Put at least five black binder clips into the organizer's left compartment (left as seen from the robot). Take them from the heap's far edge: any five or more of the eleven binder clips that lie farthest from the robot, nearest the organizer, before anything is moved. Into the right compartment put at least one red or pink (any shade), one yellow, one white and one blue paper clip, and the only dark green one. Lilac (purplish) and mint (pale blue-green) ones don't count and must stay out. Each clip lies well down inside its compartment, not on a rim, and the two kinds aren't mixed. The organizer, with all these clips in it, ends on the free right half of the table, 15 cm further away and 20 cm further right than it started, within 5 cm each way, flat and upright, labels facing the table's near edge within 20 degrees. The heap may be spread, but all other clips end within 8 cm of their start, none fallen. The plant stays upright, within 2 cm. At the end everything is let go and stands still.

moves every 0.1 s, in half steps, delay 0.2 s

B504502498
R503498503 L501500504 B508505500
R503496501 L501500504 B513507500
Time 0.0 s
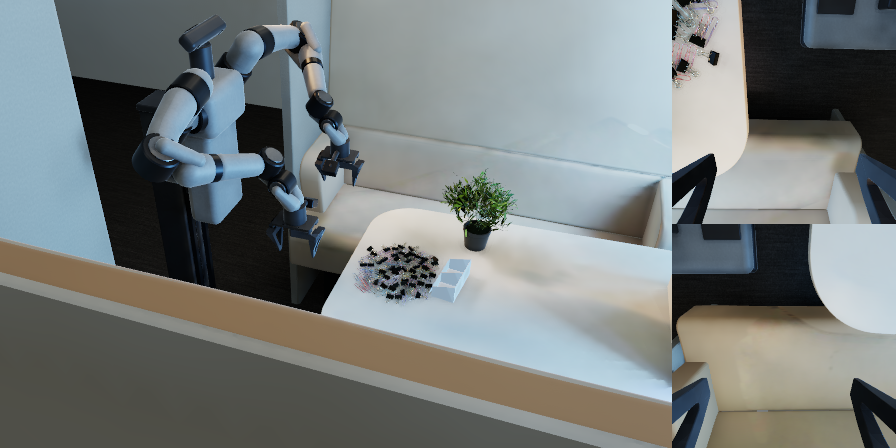C535 R477760592501600499594498466089e408673560 L504761682499600503405498531089e473673749

L501500504 B516509500
L503498503 B517510500
L503498503 B517510499
B517510500
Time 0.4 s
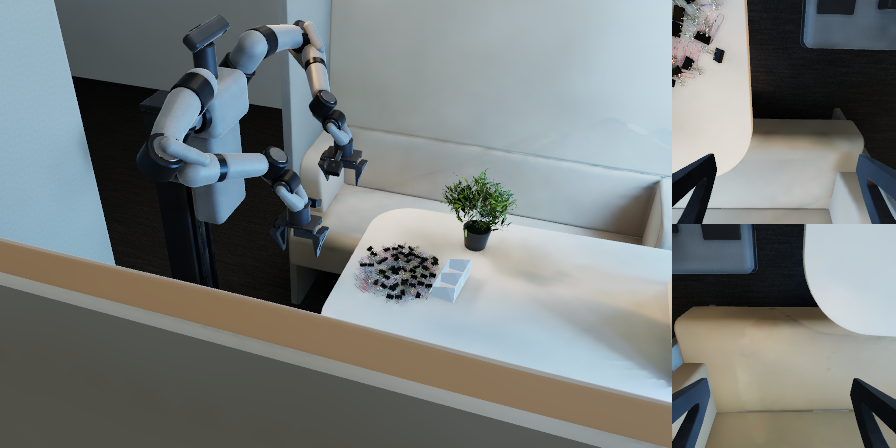C535 R481760593501600499594498466089e412673560 L509761683499600503405498531089e477673750

B517510500
B517510500
B517510500
B517510500
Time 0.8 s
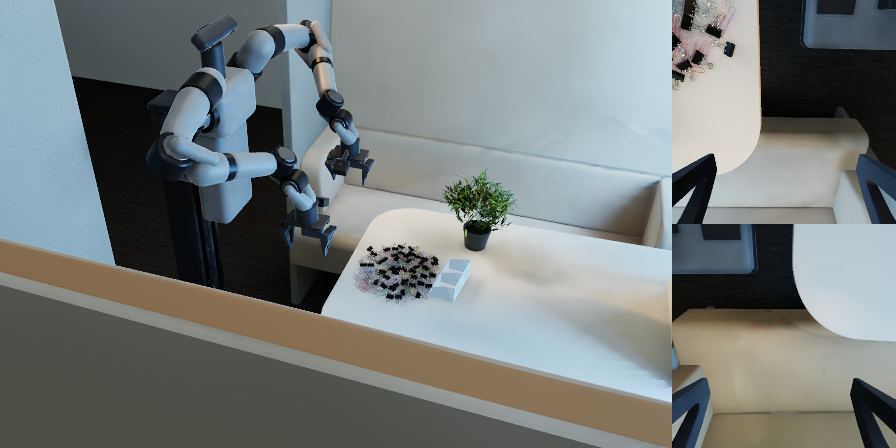C535 R485760594501600499594498466089e416673561 L513761684499600503405498531089e481673750

B517510500
B517510500
B517510500
B517510500
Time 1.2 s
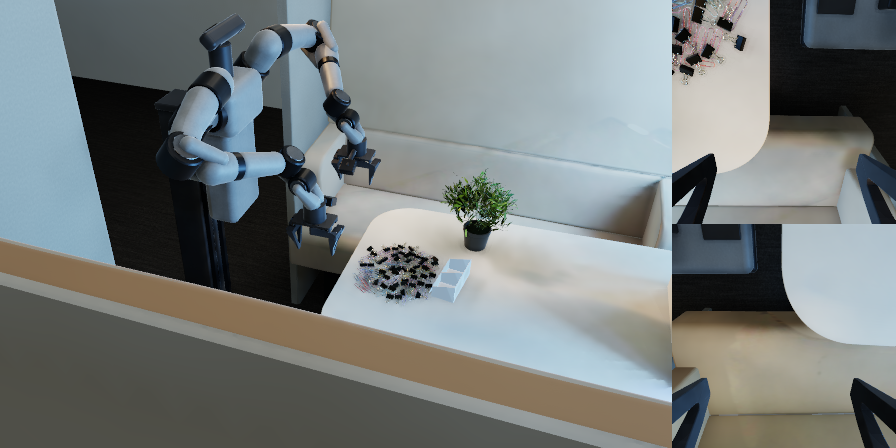C535 R490760595501600499594498466089e421673562 L518761685499600503405498531089e486673751

B516510500
B516510500
B516510500
B517510500
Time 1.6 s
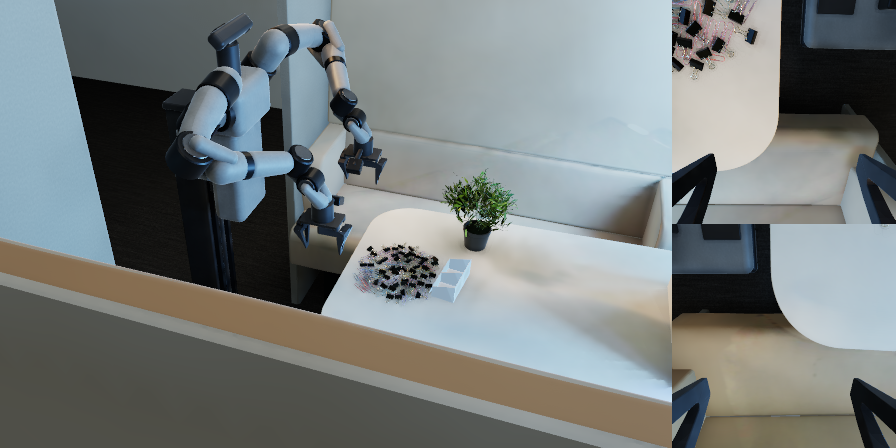C535 R496760596501600499594498466089e426673563 L523761686499600503405498531089e492673752

B517510500
B517510500
B517510500
B517510500
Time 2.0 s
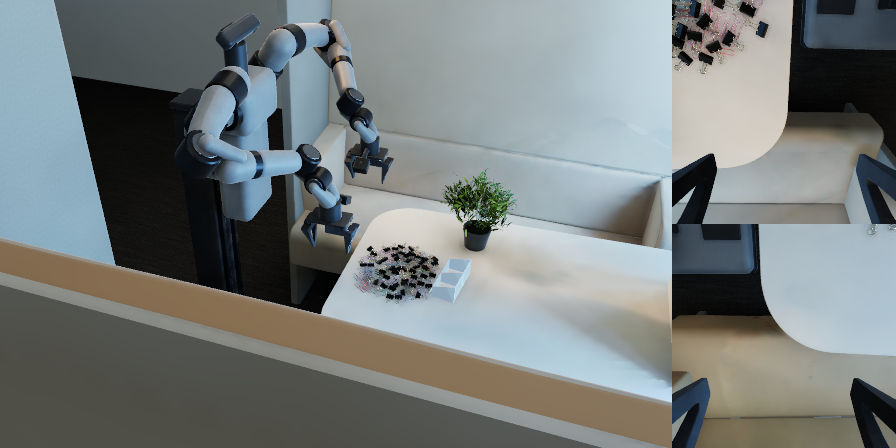C535 R500760596501600499594498466089e430673564 L527761686499600503405498531089e496673753

B517510500
B517510500
B517510500
B517509500
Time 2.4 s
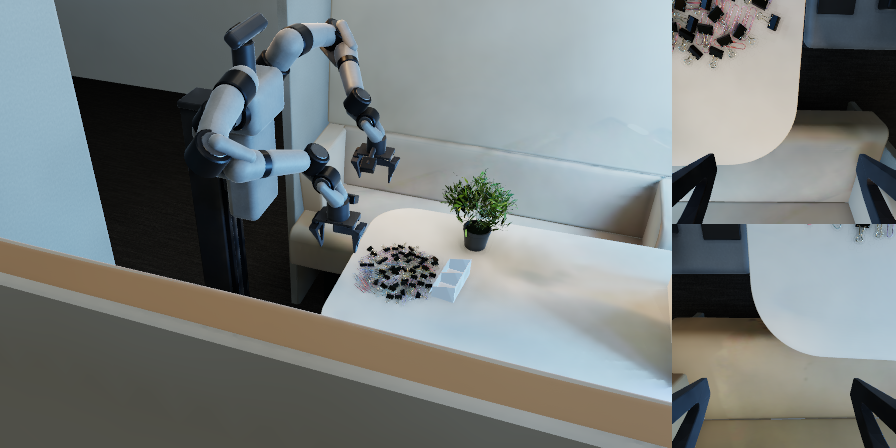C535 R505760597501600499594498466089e436673565 L533761687499600503405498531089e501673754

B517509500
B517509500
B517510500
B516510500
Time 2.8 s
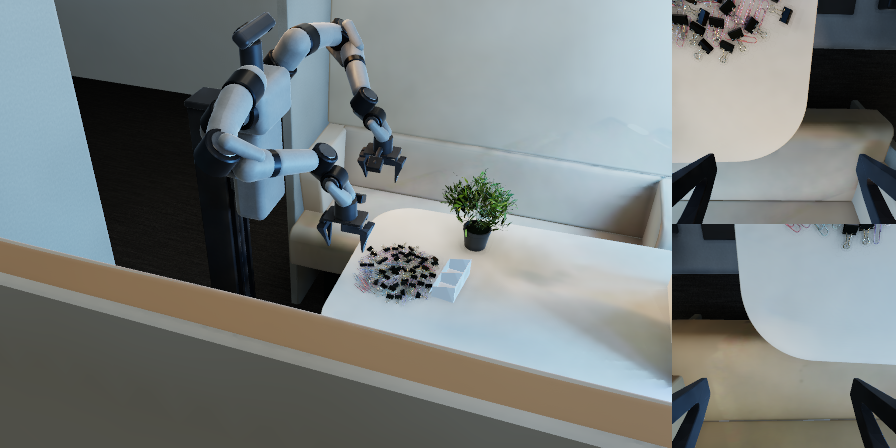C535 R510760598501600499594498466089e441673565 L538761688499600503405498531089e506673755

B516510500
B517510500
B517510500
B517510500
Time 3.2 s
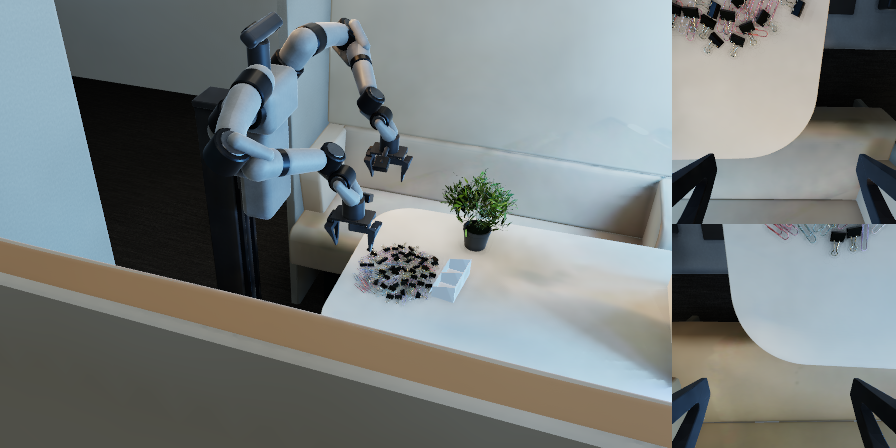C535 R515760599501600499594498466089e445673566 L542761689499600503405498531089e511673756

B517510500
B517510500
B517510500
B517510500
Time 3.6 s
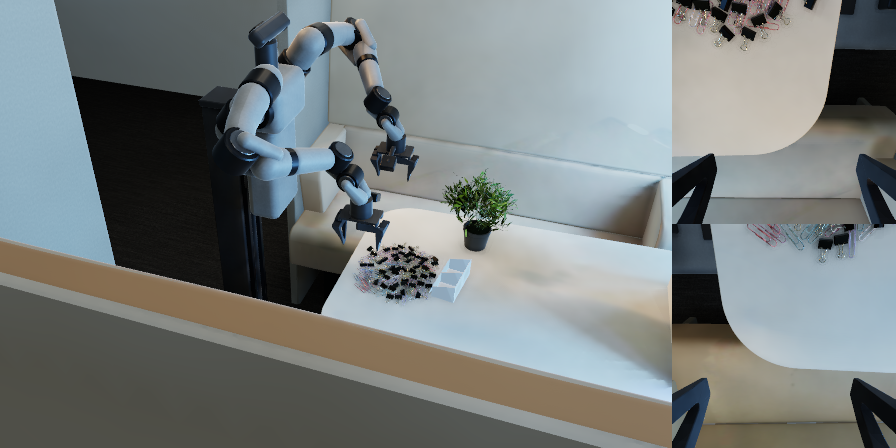C535 R519760600501600499594498466089e450673567 L547761690499600503405498531089e515673756

B517510500
B517510500
B517510500
B517510500
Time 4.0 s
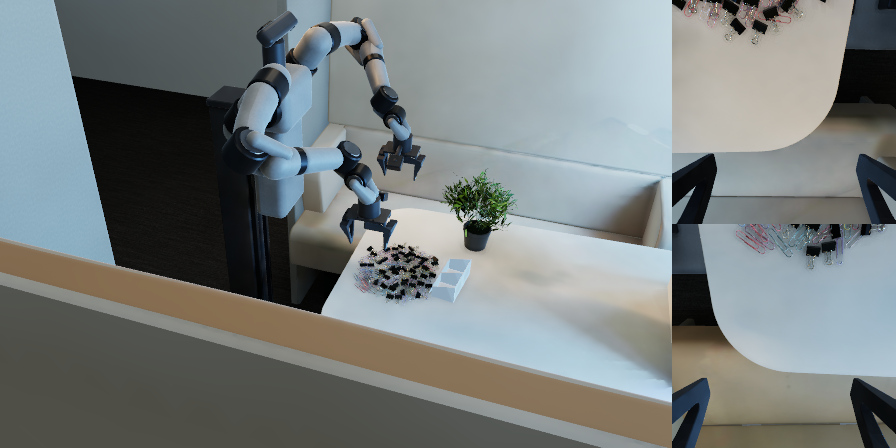C535 R524760600501600499594498466089e455673568 L552761691499600503405498531089e520673757

B517510500
B516510500
B516510500
B516510500
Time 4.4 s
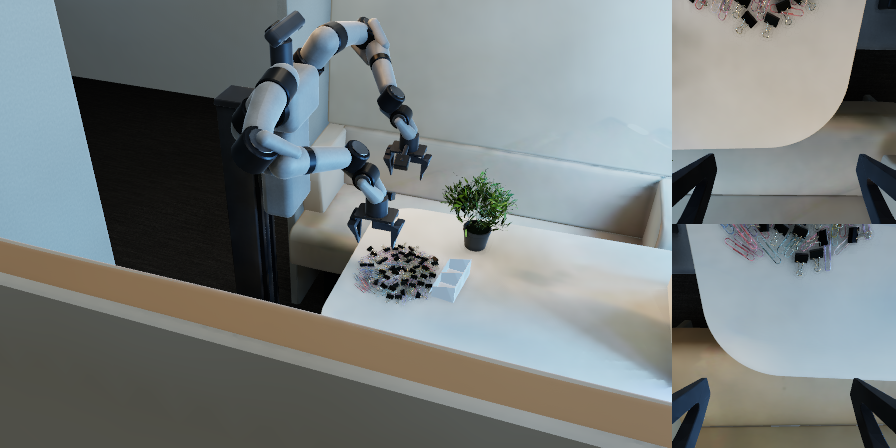C535 R529760601501600499594498466089e459673569 L557761691499600503405498531089e525673758

B517510500
B517510500
B517510500
B517510500
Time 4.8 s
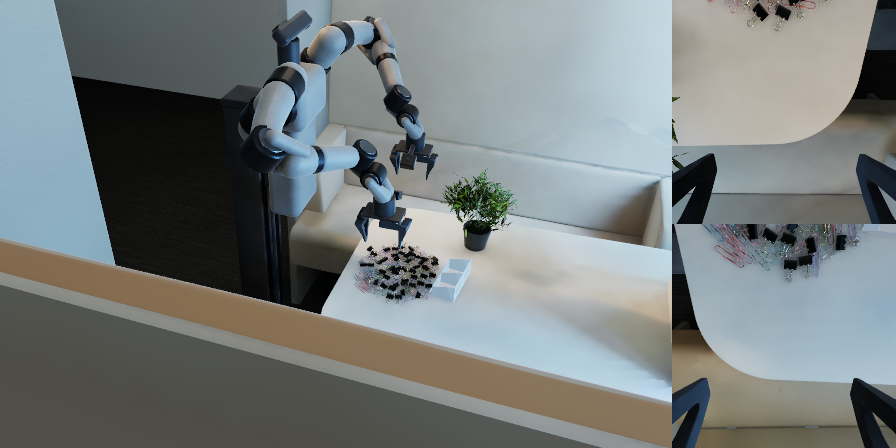C535 R534760602501600499594498466089e464673570 L561761692499600503405498531089e530673759

B517510499
B517510500
B517510500
B517510500
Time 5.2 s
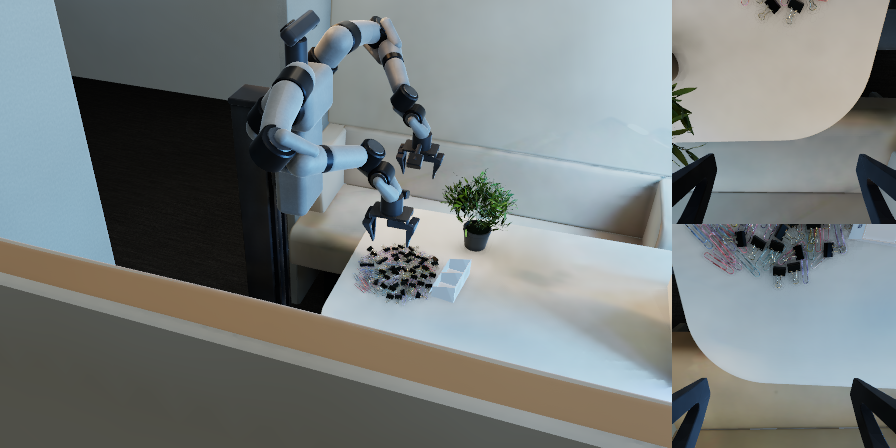C535 R539760603501600499594498466089e469673570 L566761693499600503405498531089e535673760

B517510500
B517510500
B517510500
B517510500
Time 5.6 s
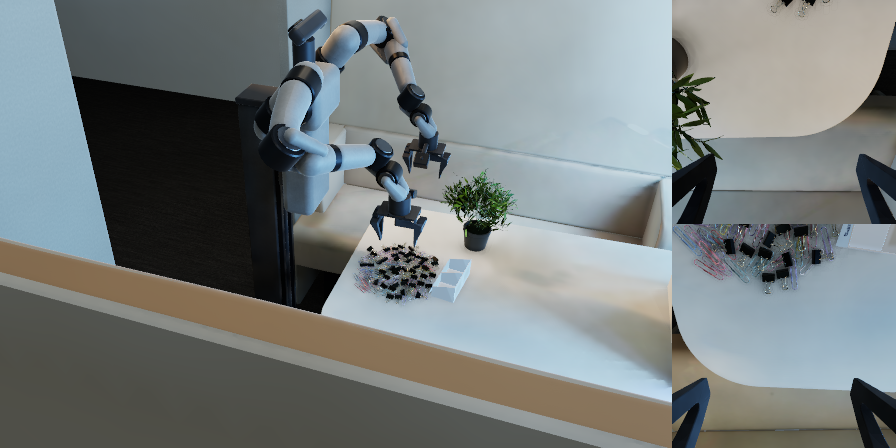C535 R544760604501600499594498466089e474673571 L571761694499600503405498531089e540673761

B517509500
B517509500
B517510500
B512507500
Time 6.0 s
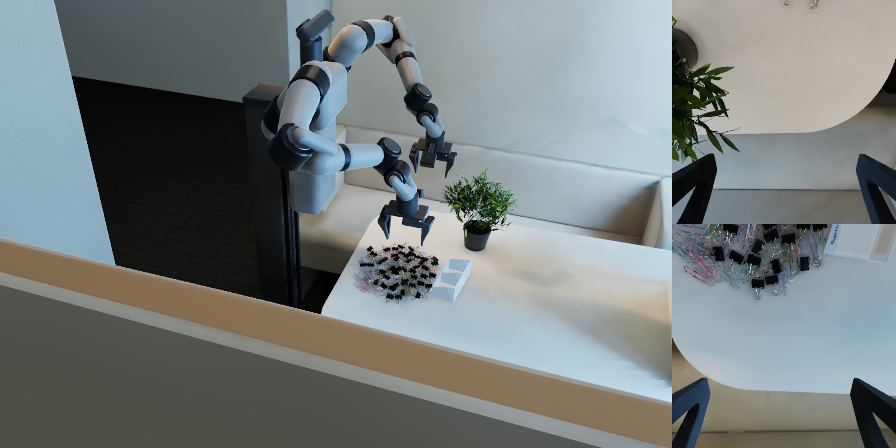C535 R549760605501600499594498466089e479673572 L576761695499600503405498531089e544673762

B508505500
hold
hold
hold
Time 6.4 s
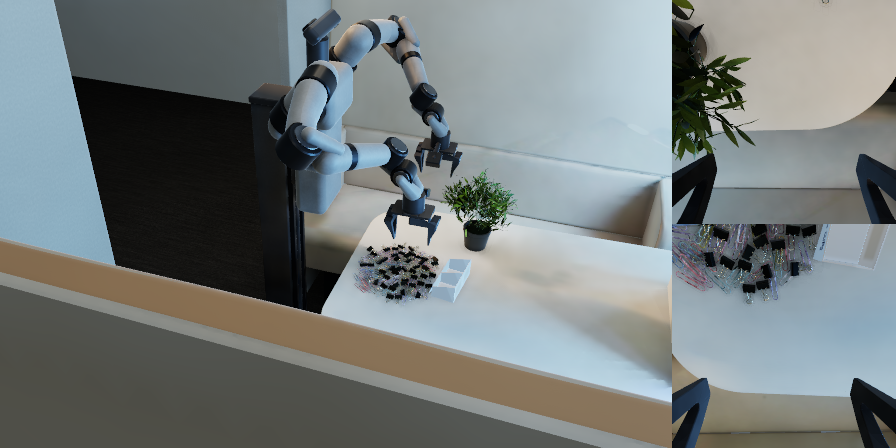C535 R552760605501600499594498466089e482673572 L579761695499600503405498531089e547673762

hold
R503504508
R505508515
R511520537501498502500
R517532560503494501500
R521538573504494501500e567540510
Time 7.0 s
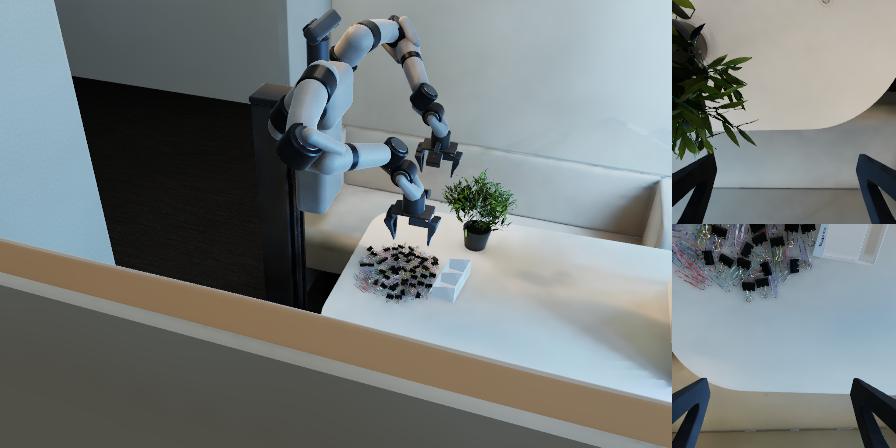C535 R552762608501600498594499466089e486676573 L579761695499600503405498531089e548673762

R522540575e571542515
R521532573
R527528575501494497500
R519534572
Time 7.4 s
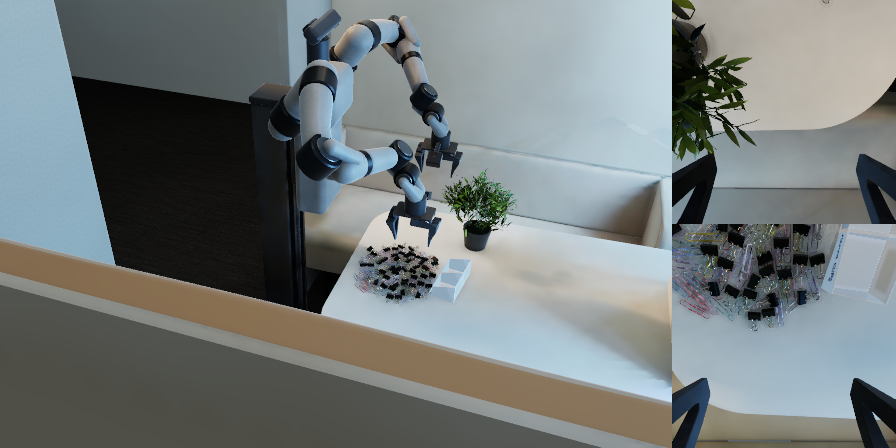C535 R556768619501600498594499467089e497684575 L579761695499600503405498531089e548673762

R515534567
R515524550
R512520540
R508518535503496501500
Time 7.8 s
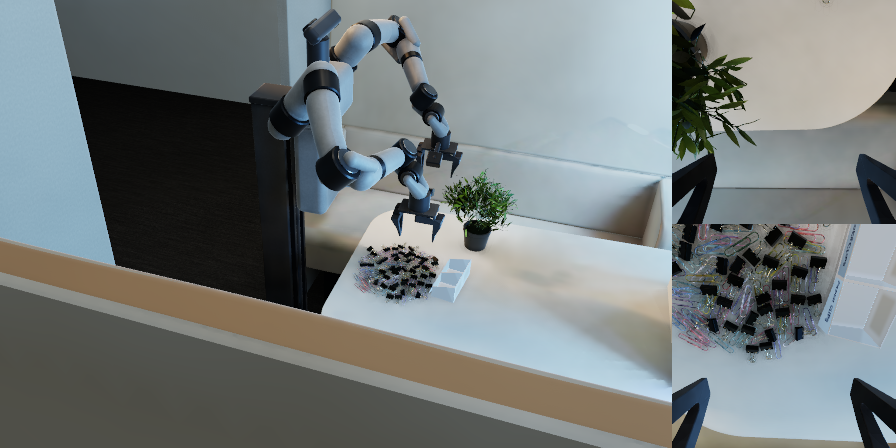C535 R559774629500600498595499468089e505691579 L579761695499600503405498531089e548673762

R508514535e527512516
R507512532
R504510530
R507506525
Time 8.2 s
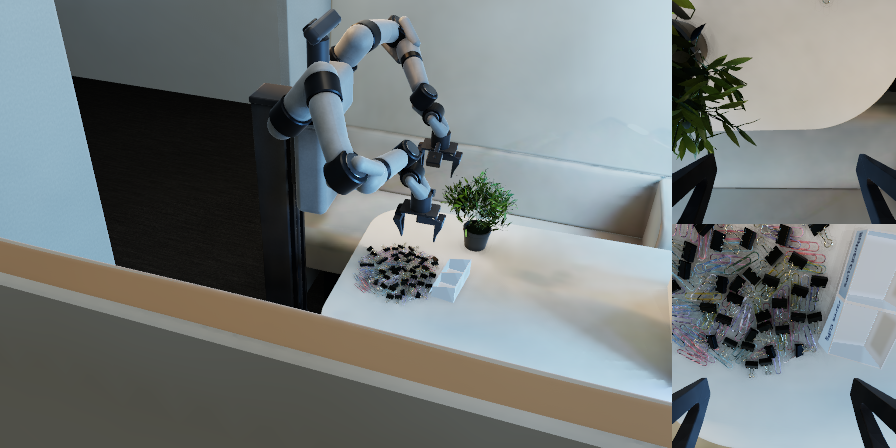C535 R560777633500600499595500469089e508694581 L579761695499600503405498531089e548673762

R504504518
R502506518
R503508520
R504508522
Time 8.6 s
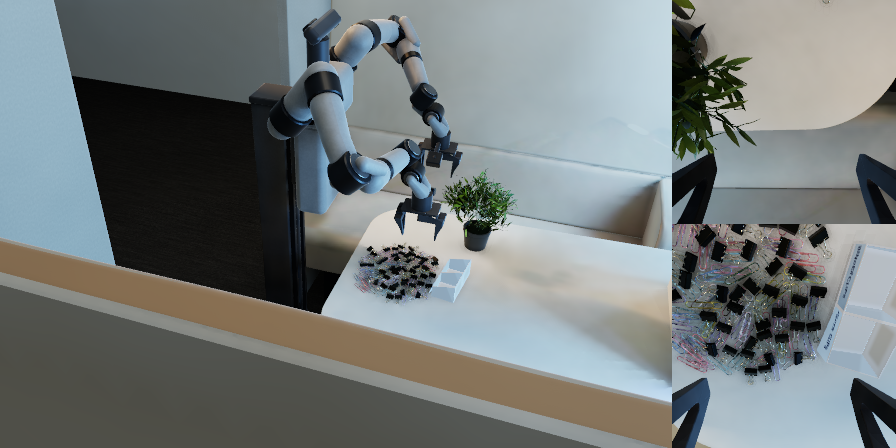C535 R561777634500600499595500469089e510695582 L579761695499600503405498531089e548673762

R504508522e517500511
R502506518e514498510
R501502515
R507496513
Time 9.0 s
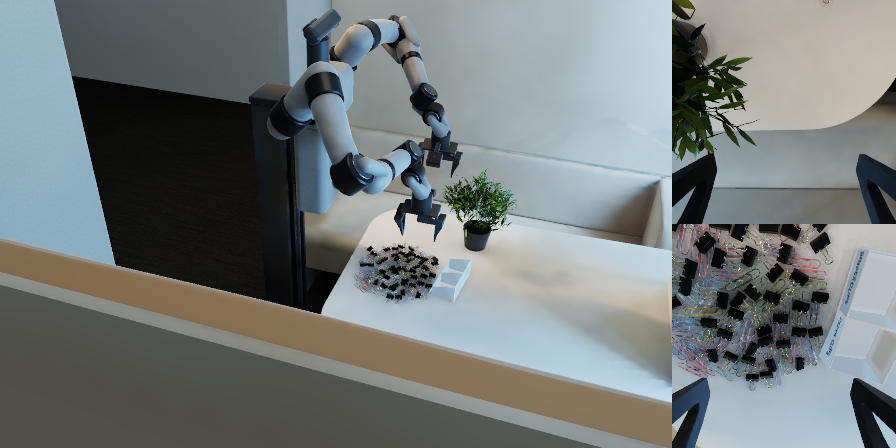C535 R560779636499600499595501468089e511696583 L579761695499600503405498531089e548673762

R504498511
R504498511
R504498511
R503498509
R502500506
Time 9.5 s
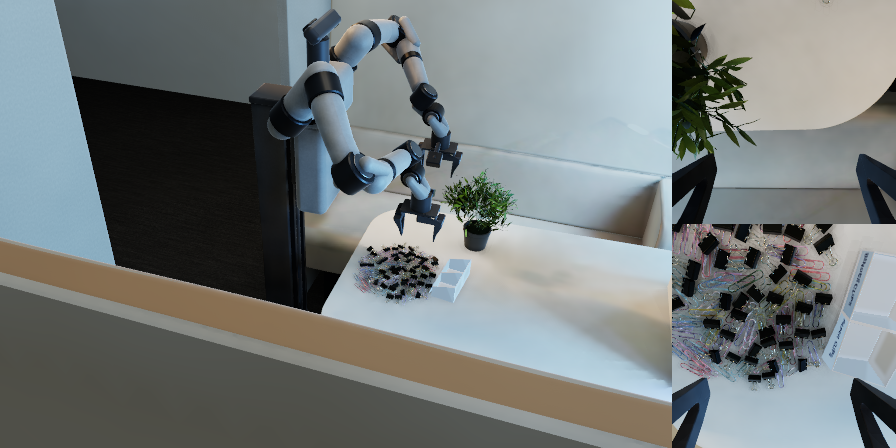C535 R560779637499600499595501469089e512696583 L579761695499600503405498531089e548673762

hold
hold
hold
R496506499500508500460
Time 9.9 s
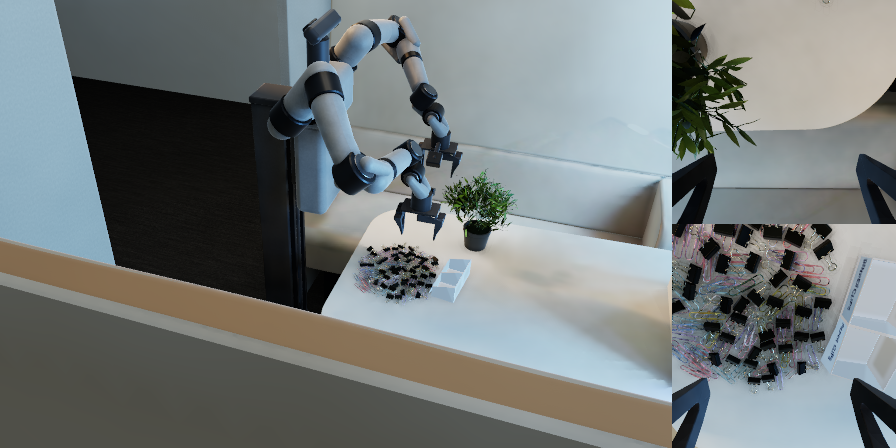C535 R560779637499600499595500469089e512696584 L579761695499600503405498531089e548673762

R490512497500516500460
R477530495501520502460
R462546494503522503464
R452560485501522504480
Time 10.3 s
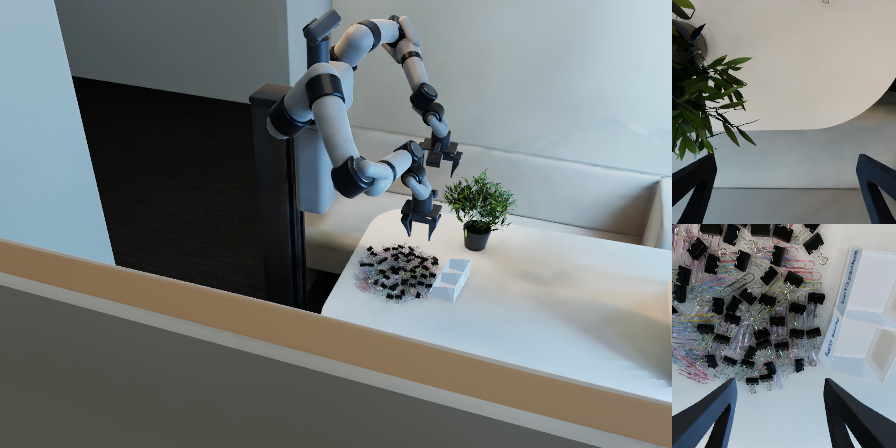C535 R560782637501600499592498460032e509703584 L579761695499600503405498531089e548673762

R448566478501520504494
R449562469498516505500
R458560470497516503500e460530495
R465558474498516501500
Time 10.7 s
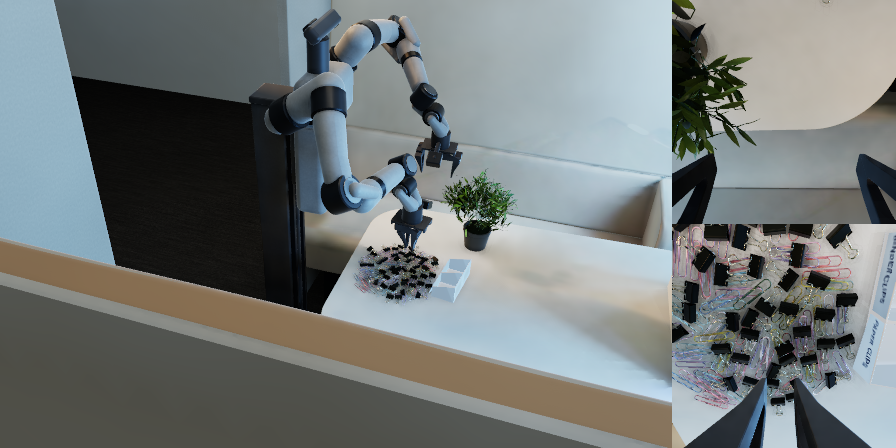C535 R553792636500600501587501451018e504712584 L579761695499600503405498531089e548673762

R463554473499516504500
R465542478498510505500
R478536480497506503500
R488532483
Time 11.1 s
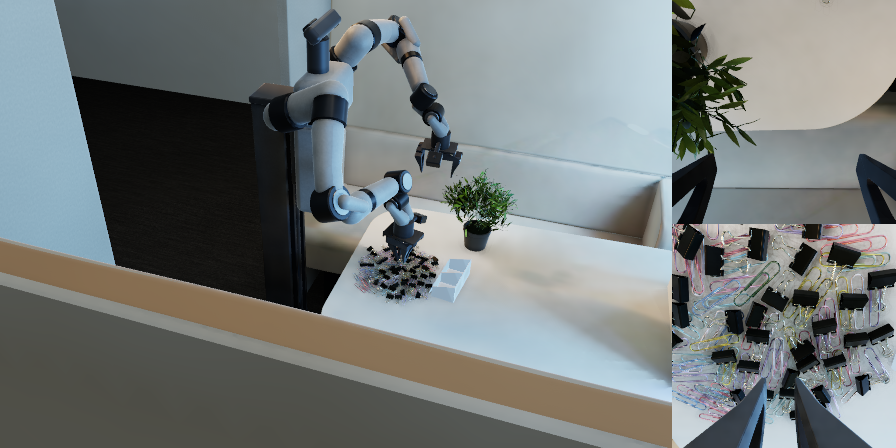C535 R548801634500600501583501444018e498718585 L579761695499600503405498531089e548673762

R491530482
R493524487
R497518491e504494499
R497516491e506492498
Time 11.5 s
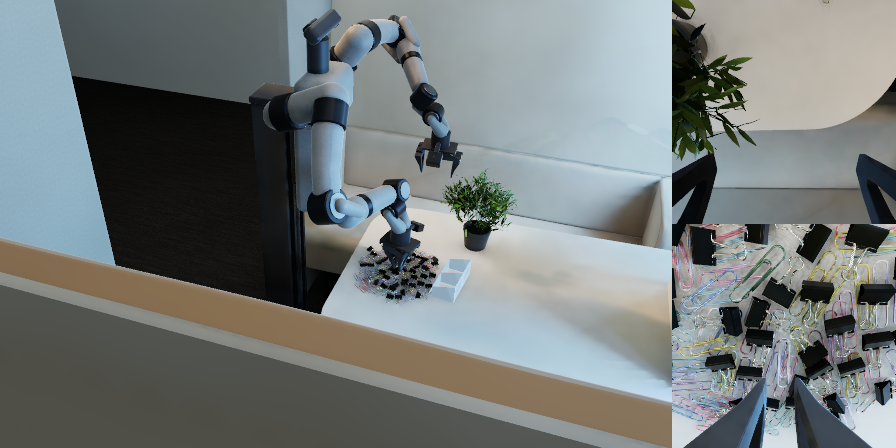C535 R547806632499600500582501443018e497720585 L579761695499600503405498531089e548673762

R494508496
R500504500
R499508503
R499512503
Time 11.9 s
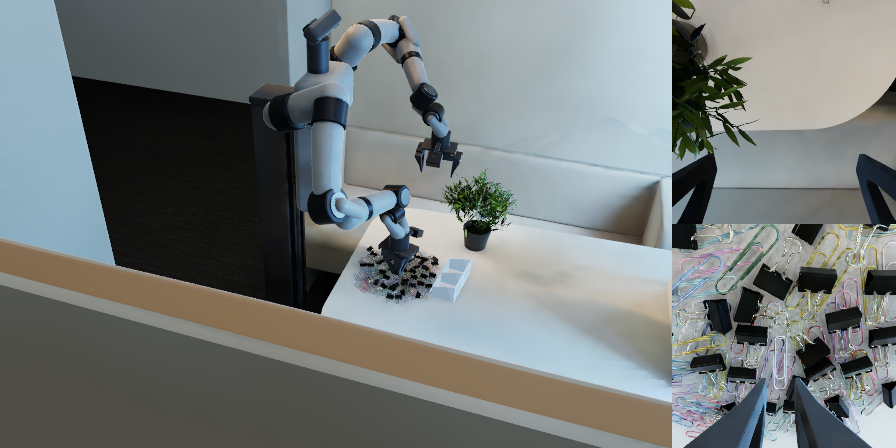C535 R546808631499600499582501442018e497720585 L579761695499600503405498531089e548673762

R497510503
R497506503
R497502503
R497502503
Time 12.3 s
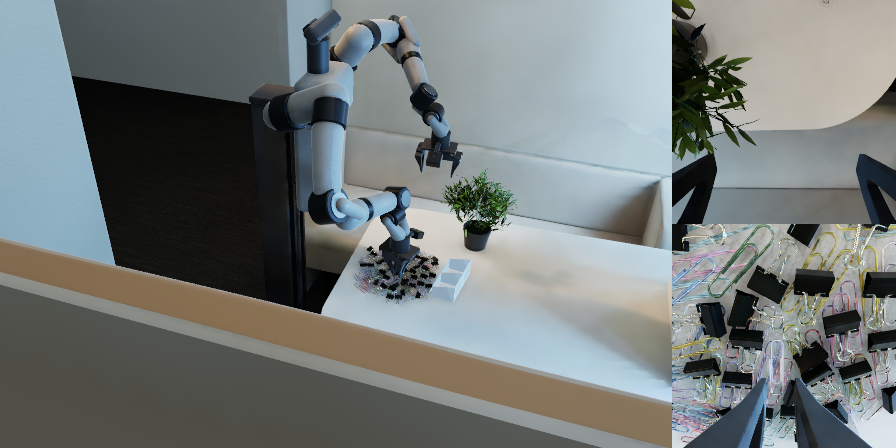C535 R547810631499600499582500442018e498720586 L579761695499600503405498531089e548673762

R497502503
R497502503
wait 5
R498504501
R497508499
R497512499
R500512500
R500508500
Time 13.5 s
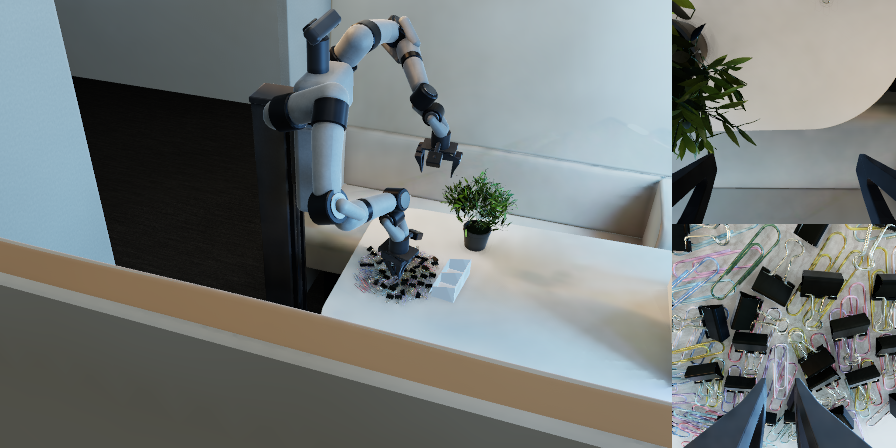C535 R546811631499600500582501442018e497720586 L579761695499600503405498531089e548673762

R500506500
R500504500
hold
hold
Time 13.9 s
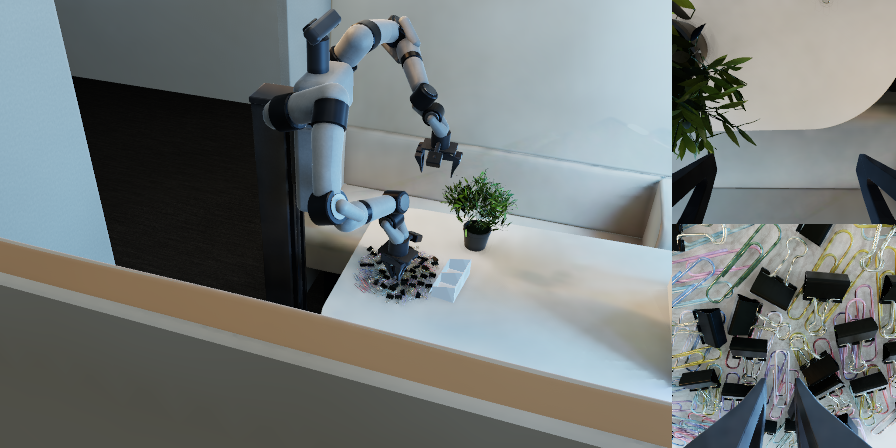C535 R546813631499600500582501442018e497721586 L579761695499600503405498531089e548673762

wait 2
R501502497
R501504497
R499506498
R500506500
R501506502
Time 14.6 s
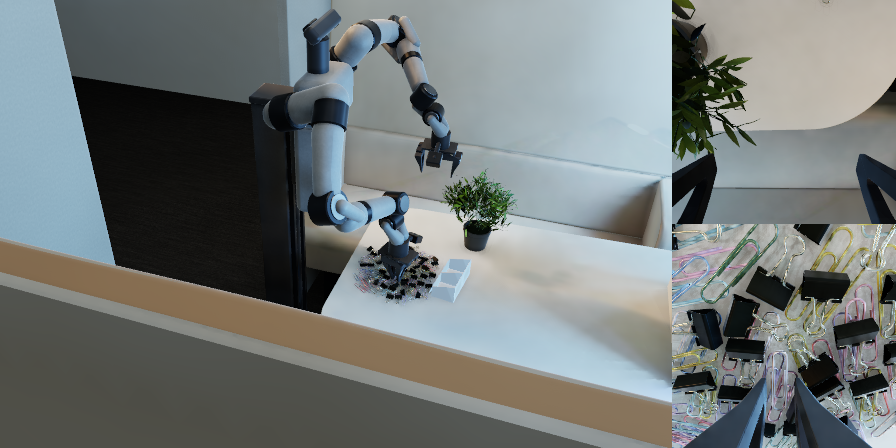C535 R546814631499600499582500442018e497721586 L579761695499600503405498531089e548673762

R501504502
hold
R498504501
R497504499
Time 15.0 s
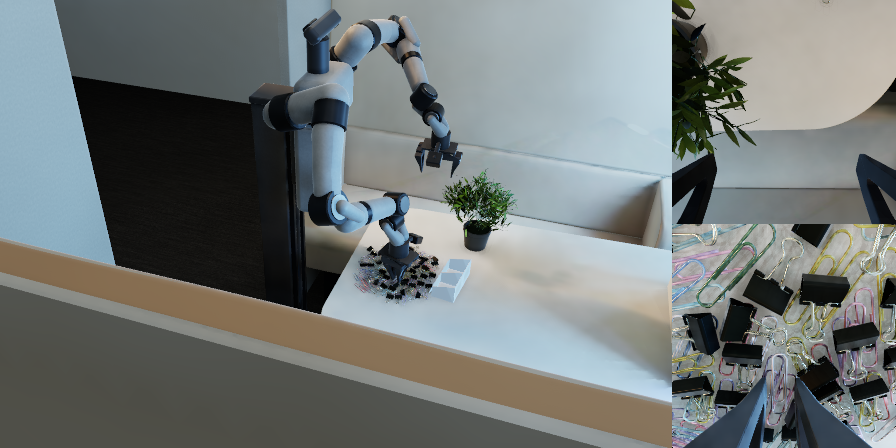C535 R547814631499600499582500442018e498722587 L579761695499600503405498531089e548673762

R498504501
R497502499
hold
R497502499
R497502499
R497502499
R496502499
R497502499
R497502499
R497502499
hold
R497500499
R497500499500500500491
R497500499500500500491
R496502499500502500495
R495502498
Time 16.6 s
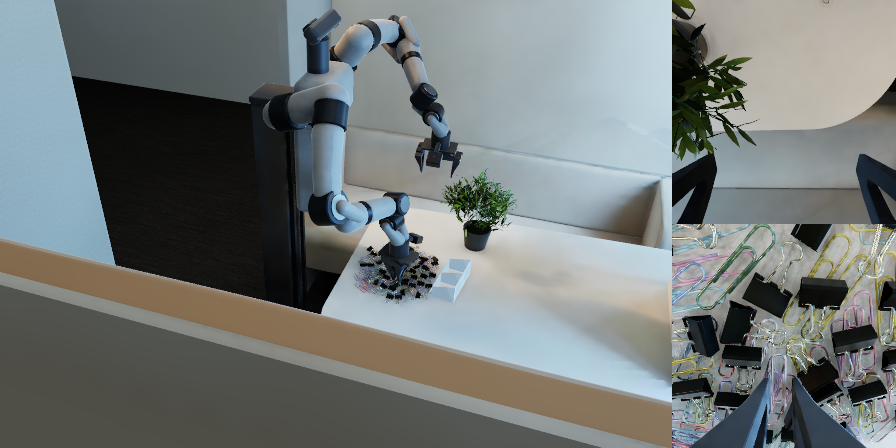C535 R547814631500600500582500443009e497722587 L579761695499600503405498531089e548673762

R495502498
R495502498
R495502498
R495502498
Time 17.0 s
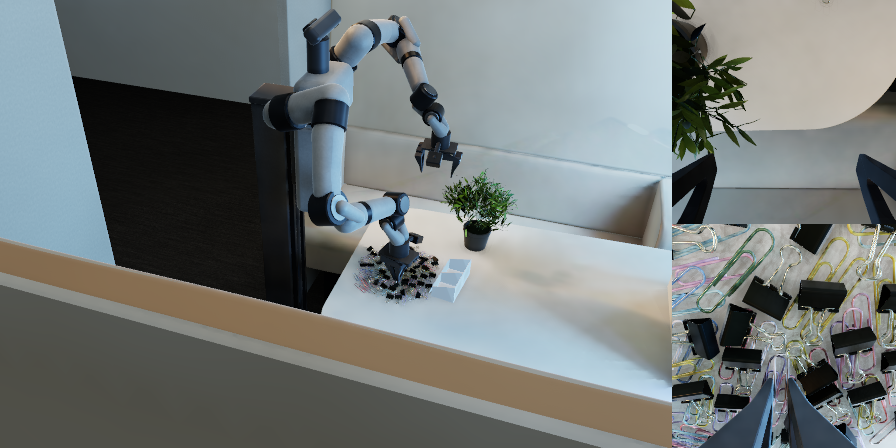C535 R547814631500600500582500442009e497722587 L579761695499600503405498531089e548673762

R495492498
R495484498
R494468496
R497456492
R497456484
R496456478
R495472480e505472485
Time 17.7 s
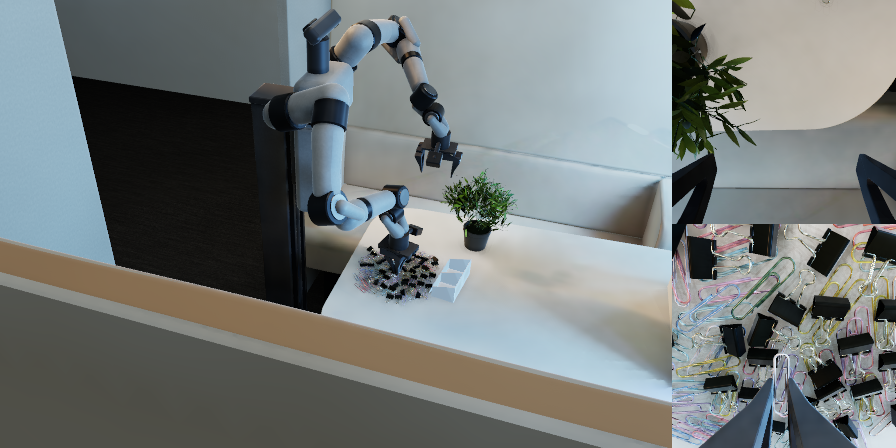C535 R547807635500600502582501443009e498720586 L579761695499600503405498531089e548673762

R499488479e507478489
R498498477
R495498485
R495498485
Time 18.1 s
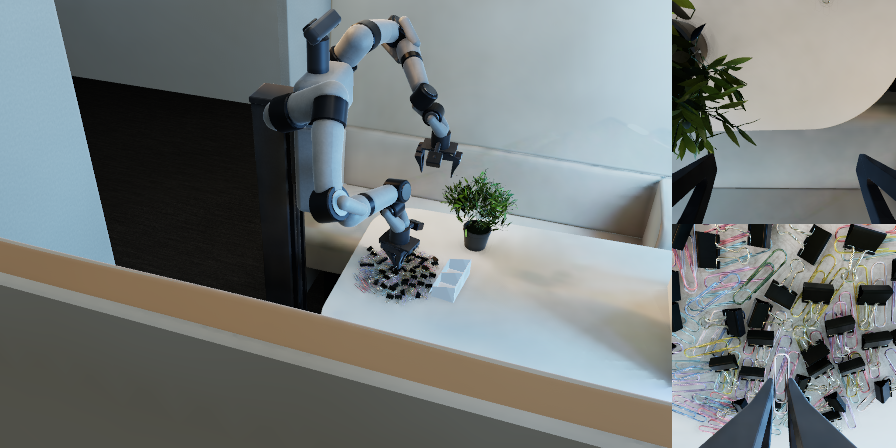C535 R547804634500600501582500443009e498718584 L579761695499600503405498531089e548673762

R495498485
R496498489
R498498494
hold
